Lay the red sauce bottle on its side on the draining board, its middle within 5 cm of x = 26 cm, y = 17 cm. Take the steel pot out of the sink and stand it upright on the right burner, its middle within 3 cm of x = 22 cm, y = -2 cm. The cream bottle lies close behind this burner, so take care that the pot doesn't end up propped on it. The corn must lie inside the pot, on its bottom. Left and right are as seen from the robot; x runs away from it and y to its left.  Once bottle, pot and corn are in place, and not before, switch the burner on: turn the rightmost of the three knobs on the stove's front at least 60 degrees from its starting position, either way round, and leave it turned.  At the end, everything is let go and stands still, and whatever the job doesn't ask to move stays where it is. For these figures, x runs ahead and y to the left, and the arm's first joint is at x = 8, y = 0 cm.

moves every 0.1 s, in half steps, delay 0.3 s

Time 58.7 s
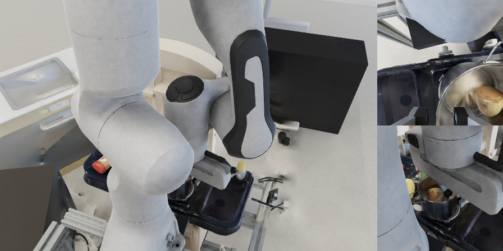C545 R502668374504600505414501551024e495519360

hold
R501496502501500502500
R503494501501500504500
R501484502502500508500
R501472504504500513500
R504456501505506522506
R514442498506514525506
R538450486507522529524
R559462475508526531521
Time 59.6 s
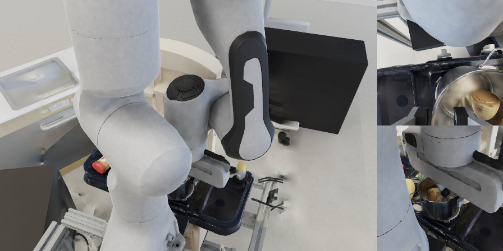C545 R499667373498600504411497545026e496519359

R571478454510526532529
R574496436510528532516
R564518425511526534520
R552536420513524534508
R531558427515520535506
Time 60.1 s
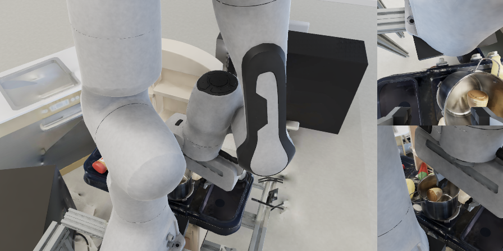C545 R505662368482598505416482551070e503521355

R517576436518518536500
R502592453522514535500
R493602466525512534500e656636429
R493600485526512528500e631634425
R494594494526512521500
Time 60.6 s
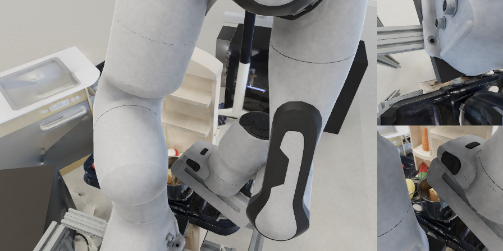C545 R507671354464593509422465552078e524533349

R496574499521516512500
R501556508518520505500
R509536510515520500500
R508522506509516495500e504520440
R500500500500500500500
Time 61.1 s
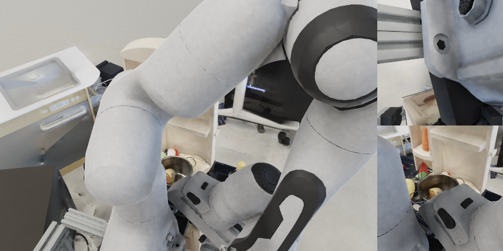C545 R500687352449584517429448547077e544552342

R500500500500500500500
R503496497
R503496495
R504496492500508500500
R505496490500512500500e496496468
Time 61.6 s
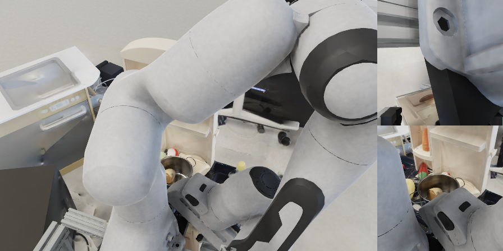C545 R499689354448584515427447543077e547556342

R506496487502514499500e496496461
R506496487502514499500
R507496489504512499500
R507496489504510499500
R508496491504506499500
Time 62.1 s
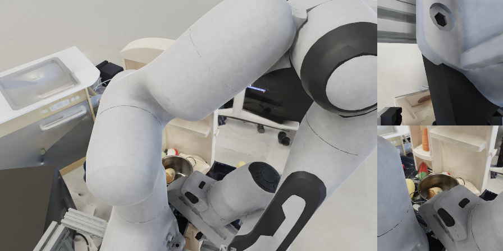C545 R498689355447584514427447544077e547556344

R509496495
R508496498503496497500
R508498498503494497500
R508498498503494497500
R508498498503494497500
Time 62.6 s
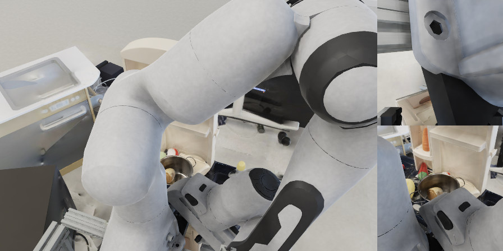C545 R498689354448584517431447549077e547556340

R508498498503496497500
R508498498
R508498498
R508498498
R508498498
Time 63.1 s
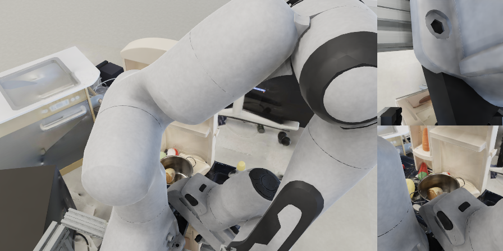C545 R499689354448584517430447548077e547556340

R508498498
R508498498
R507498496
R509500495503500497500
R511502494505502496500
R515504493505504494500
R515506493506506494500
R517508493506506492500
R517508495506506492500e496498474
R516510497504504492500e496500480
R513508500502504493500
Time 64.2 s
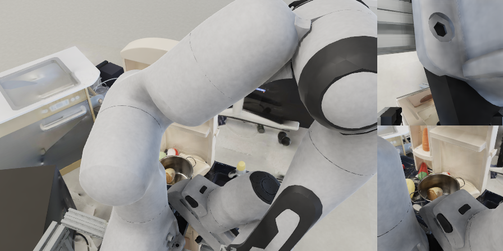C545 R499689353449584520431446549077e546556337

R509506503
R510506505
R510506505
R508504506
R506500506
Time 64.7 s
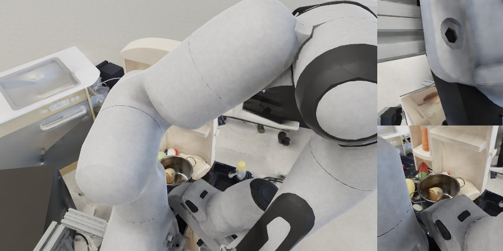C545 R500690352451584523431447550077e546556333

R504500507
R504498505
R504498505
R503498503
R503498503
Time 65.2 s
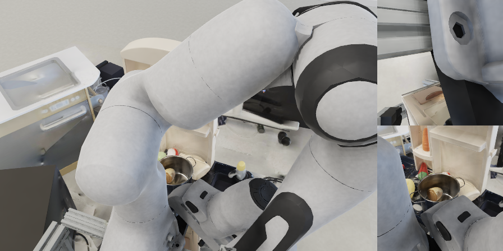C545 R501690352453585523431448550077e546556333

R503498503
hold
hold
hold
hold
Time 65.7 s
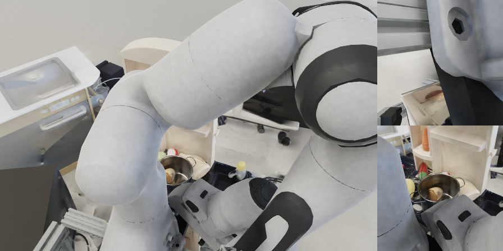C545 R501690352453585523431448549077e546556333

R500500500498500501500
R497500503497502503500
R495504504
R492508502
R490508503
R489510504
R489512504
R489512504
R488512502
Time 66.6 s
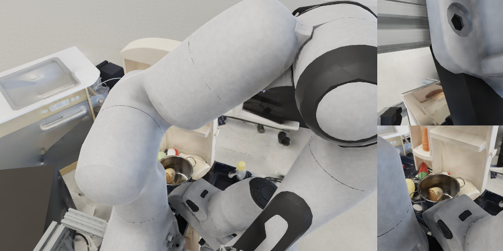C545 R501690353453585523431448550077e546556333

R486512502
R488512502
R488510502
R488510502
R490510501
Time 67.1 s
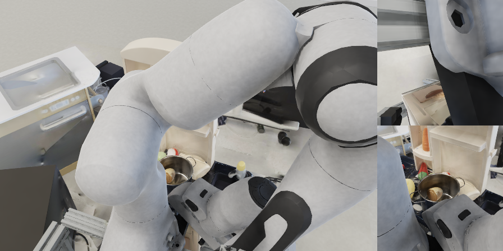C545 R501691353453585523431449550077e546556333

R490508501
R494508502
R498504501
R502504499
R502504499
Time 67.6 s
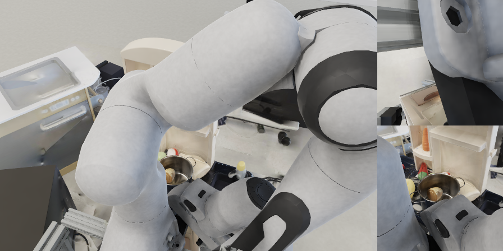C545 R499692353452585523432448551077e547557333

R502504499
R502504499
R502504499
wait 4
R502504499
R504504499
R508508498
R510510497
R513512496
R517514495
R519516494
R519518494
R511516496
R506514498
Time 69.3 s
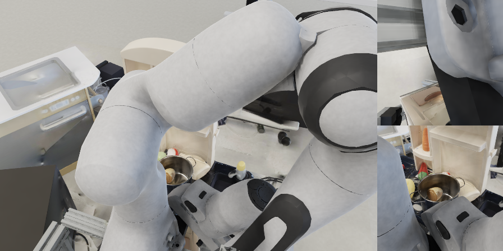C545 R501693353452585523431448551077e547558333

R500508500
R495504504
R493502504
R491500505
R491500505
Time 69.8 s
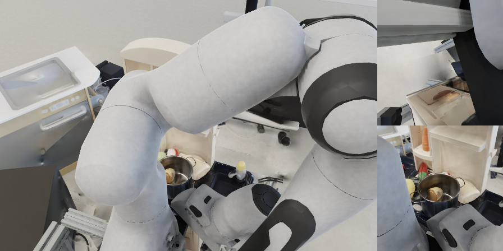C545 R503696352453585522431449552077e548561332

R491498505
R497500503
R500502500
R506504498
R509504495
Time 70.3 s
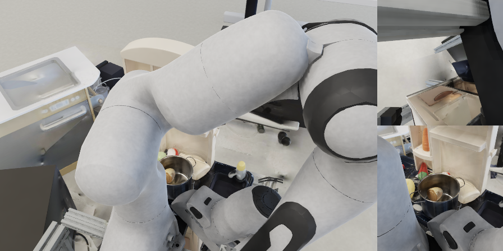C545 R503697352453585522431449552077e549563332

R515502493
R517500493
R517494493
R517488493
R513486494
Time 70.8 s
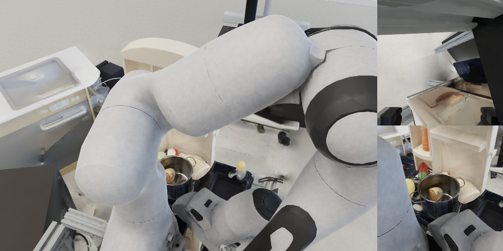C545 R504699351452585522431448551077e550564332

R511486494
R508488493
R508488493
R508488493
R508488493
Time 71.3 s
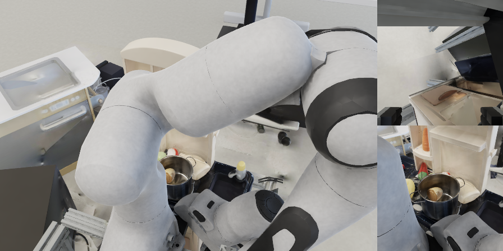C545 R505699351452585522432448551077e550565332

R506488494
R505490494
R503492495
R501494497
R502494499
R502494499
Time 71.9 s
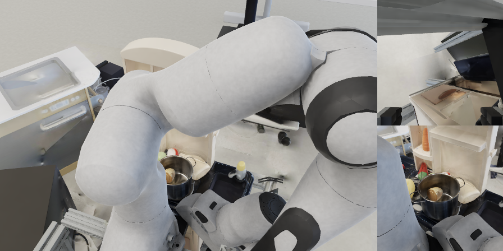C545 R505698351451584523433447552077e550565333

R502494499
R501496497
R499496498
R497496499
R496496499
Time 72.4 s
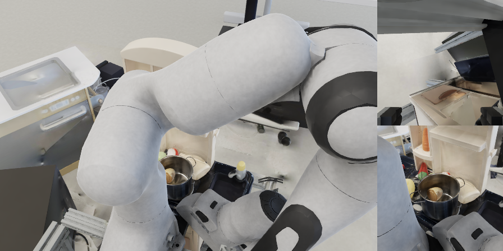C545 R506698351452585522432447551077e550564334

R494498500
R496498499
hold
hold
hold
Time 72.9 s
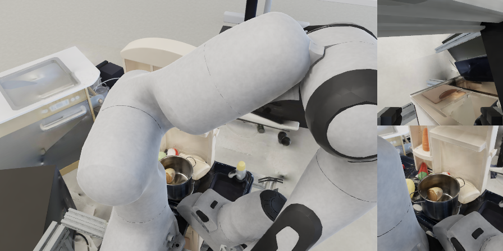C545 R506698351452585522432447551077e550564334

hold
R504494499
R510486497
R515476493
R520466490500496500500
R522454491497494499500
R523448495497492497500
R520432504494492494500
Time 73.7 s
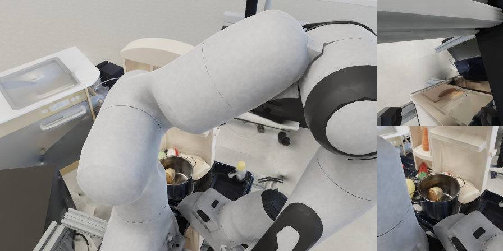C545 R507696350452584523432447551077e549561335

R518418511493492492500
R515402514492494488500
R515390514489496485500
R525402534490494480500e401388578
R535420556489492478500
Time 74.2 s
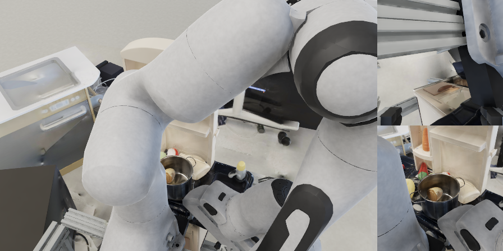C545 R511684349453586521429449549077e542550341

R536444568490490482500
R534466573491490486500
R523484560493492492500
R515494541494496495500
R510500520
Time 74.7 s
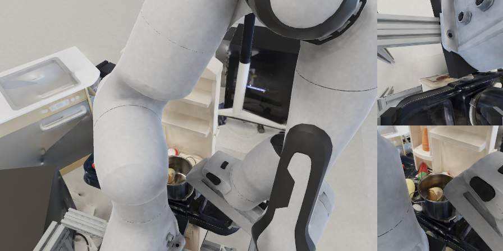C545 R516670357463592514421461547077e529535352

R509504510
R509504503
R509504503
R509504503
R510504505
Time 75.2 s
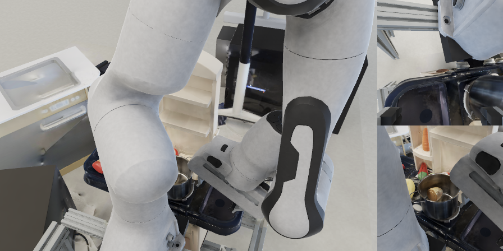C545 R517669361464593511419463546077e525532357

R510504505
R508504506
R506504505
R501504504
R499504504
R497504503
R496504501
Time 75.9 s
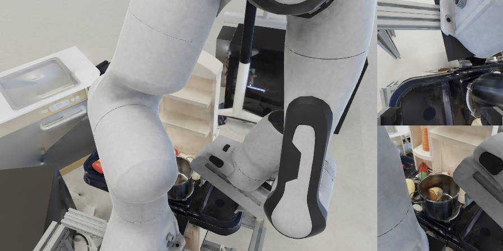C545 R519669361465593511419464547077e525532357

R497504499
R497504499
R499504498
hold
hold
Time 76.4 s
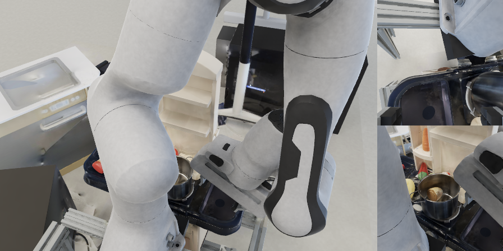C545 R518669362465593511419464547077e525533358

hold
hold
hold
hold
hold
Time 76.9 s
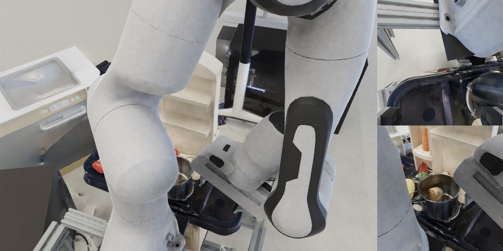C545 R518669362464593511420463547077e526533358

hold
hold
hold
hold
hold
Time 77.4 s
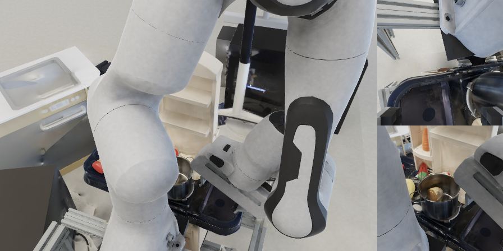C545 R518669362464593511420463547077e526533358

hold
hold
hold
hold
hold
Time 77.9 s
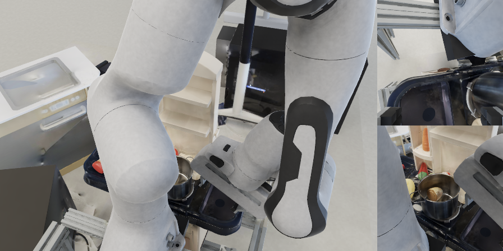C545 R518669362464593511420463547077e526533358

done
